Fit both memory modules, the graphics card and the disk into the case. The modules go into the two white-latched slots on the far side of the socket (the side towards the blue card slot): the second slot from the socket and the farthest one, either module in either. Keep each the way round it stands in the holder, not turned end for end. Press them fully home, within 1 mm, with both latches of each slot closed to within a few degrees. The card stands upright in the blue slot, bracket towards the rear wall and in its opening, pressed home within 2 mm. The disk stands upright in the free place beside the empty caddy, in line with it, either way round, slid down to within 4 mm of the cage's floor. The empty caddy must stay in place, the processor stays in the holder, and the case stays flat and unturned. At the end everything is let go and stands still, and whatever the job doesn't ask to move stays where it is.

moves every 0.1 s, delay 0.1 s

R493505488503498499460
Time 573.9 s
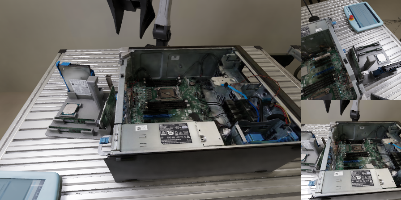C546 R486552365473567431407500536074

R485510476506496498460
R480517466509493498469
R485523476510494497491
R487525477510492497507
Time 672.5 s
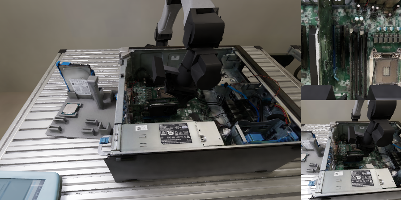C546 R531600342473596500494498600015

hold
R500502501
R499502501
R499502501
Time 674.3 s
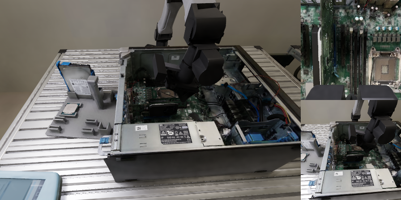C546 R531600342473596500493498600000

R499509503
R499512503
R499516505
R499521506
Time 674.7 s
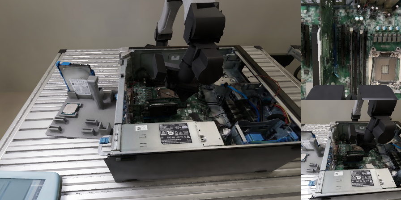C546 R531600342473596498493500600000

R499525507504500501500
R499529509505500501500
R499533510506500501500
R499535511506500501500
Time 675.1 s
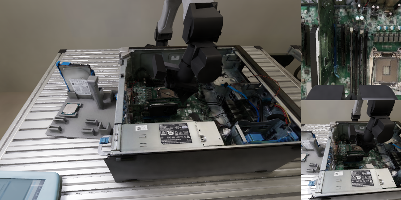C546 R531601342474596496493503600000

R499531511507500501500
R499531511508501502500
R499531511508501502500
R499531511508501502500
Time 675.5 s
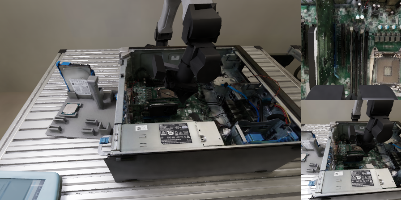C546 R531601342474596494493505600000

R499524509508501502500
R499517507509500502500
R499510504508500501500
R500503500507501501500
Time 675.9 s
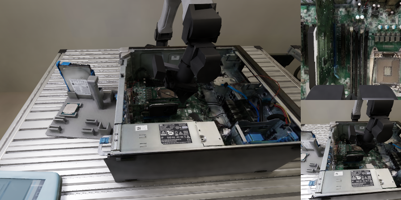C546 R531601342474596494493504600000

R500503500506500501514
R500504499505500501512
R500505499503500501510
R501505493
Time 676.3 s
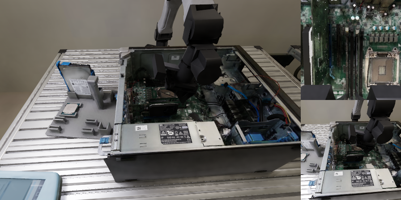C546 R531601344473596500493498600012

R501505495
R501505495
R501504495
R501497496
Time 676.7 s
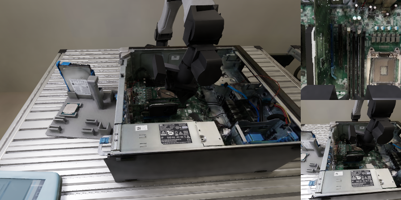C546 R531601343473596500493498600012

R501491496
R501482496500500500505
R501474495498500500505
R492475493
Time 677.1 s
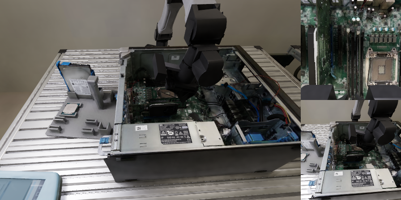C546 R531599344472596503493495600015

R482481493497500500500
R470486495498500504500
R459489495497500508500
R454490495497500511500
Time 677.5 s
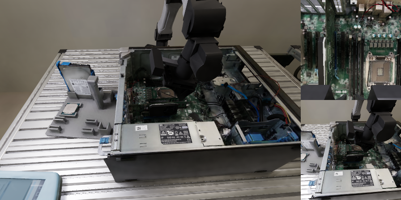C546 R527595342470595502493495600017

R456491497497500511500
R466491497497499509500
R471492498498499508500
R475493500498499507500
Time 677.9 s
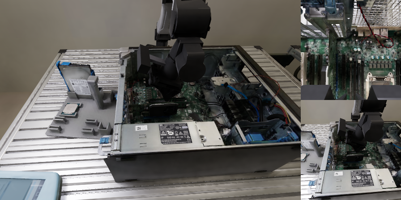C546 R514595341460592502493495600017

R476494499498500506500
R479495501498500504500
R483497503
R486500503
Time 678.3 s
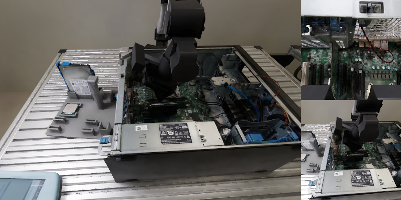C546 R510595340456590500493496600017

R488499504
R489499503
R489500504
R489500504
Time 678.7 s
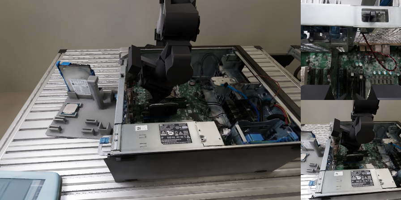C546 R507596340455589500492496600017

R491499504
R493496504
R495496503
R495496503
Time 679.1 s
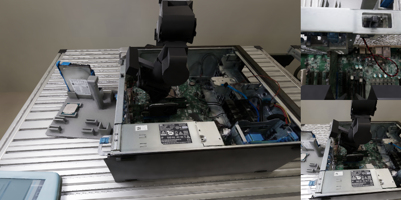C546 R506597340455589500492496600017

R495496503
R495496503
R496494503
R498492501
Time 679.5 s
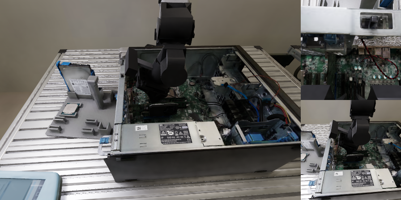C546 R505598341455589502493495600017

R500491500
R501491499
R501495499
hold
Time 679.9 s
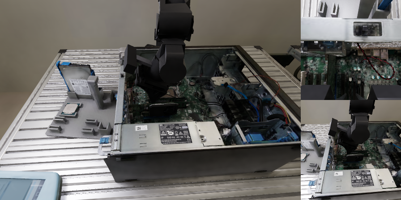C546 R504596341455589500493497600017

R501502500
R501502500
R501502500
R501502500
R500502500
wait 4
R500503500
R499504499
R498506500500501500500
R498507500
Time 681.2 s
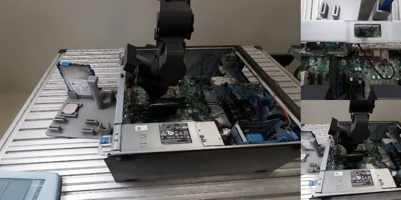C546 R504596340455589498493498600017

R498509501
R498509501
R498510502
R498511503
